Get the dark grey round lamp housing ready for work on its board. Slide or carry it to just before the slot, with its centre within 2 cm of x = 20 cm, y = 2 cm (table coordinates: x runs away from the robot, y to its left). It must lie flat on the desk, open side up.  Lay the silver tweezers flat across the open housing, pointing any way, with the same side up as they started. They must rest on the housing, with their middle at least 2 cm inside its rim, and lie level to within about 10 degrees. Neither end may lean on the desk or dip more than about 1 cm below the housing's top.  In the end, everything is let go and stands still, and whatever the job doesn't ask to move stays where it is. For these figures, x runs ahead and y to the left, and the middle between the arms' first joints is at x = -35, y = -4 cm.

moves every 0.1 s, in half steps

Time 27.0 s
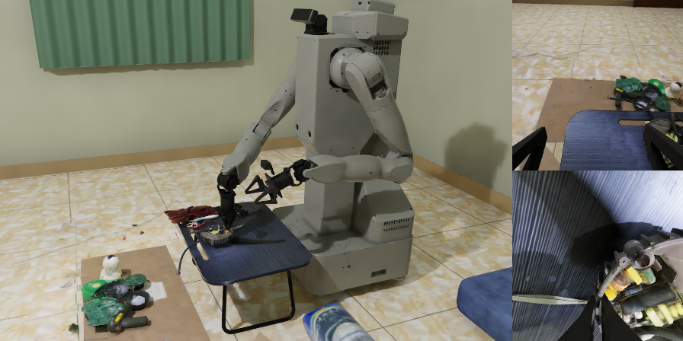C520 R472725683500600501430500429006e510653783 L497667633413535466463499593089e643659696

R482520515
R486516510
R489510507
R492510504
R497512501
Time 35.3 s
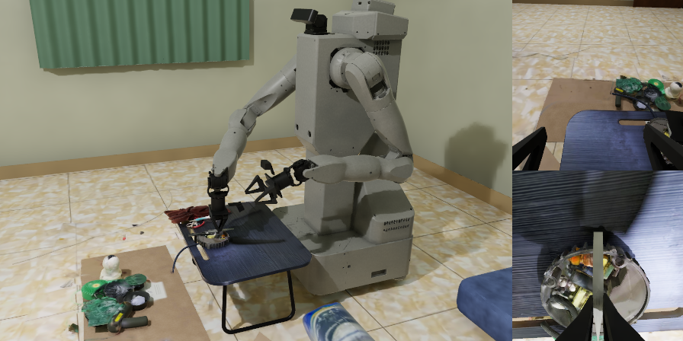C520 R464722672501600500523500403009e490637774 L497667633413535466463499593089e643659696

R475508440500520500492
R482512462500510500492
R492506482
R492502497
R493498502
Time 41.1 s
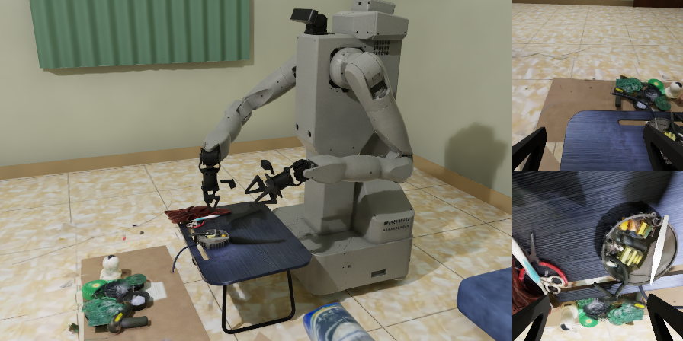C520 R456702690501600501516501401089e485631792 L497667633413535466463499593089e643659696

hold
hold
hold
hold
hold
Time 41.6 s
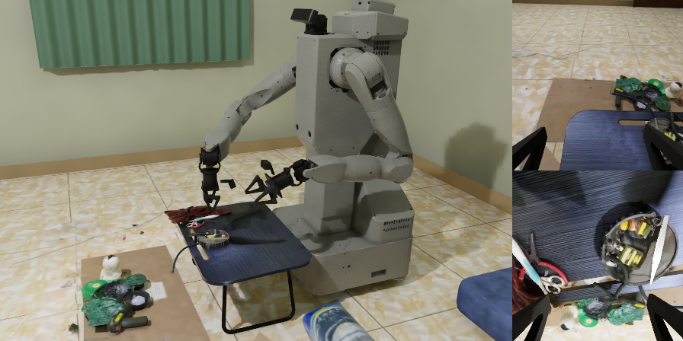C520 R456702690501600501516501401089e485631792 L497667633413535466463499593089e643659696

hold
hold
hold
hold
hold
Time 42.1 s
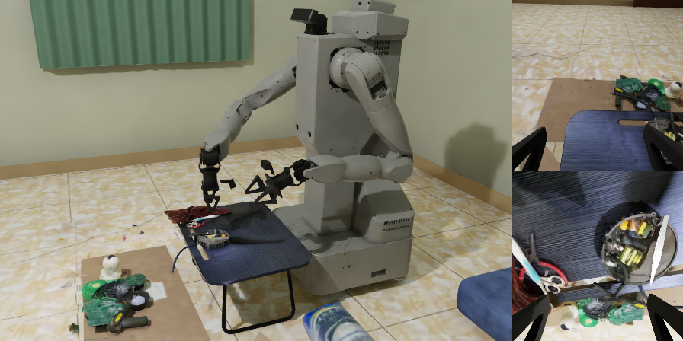C520 R456702690501600501516501401089e485631792 L497667633413535466463499593089e643659696

done
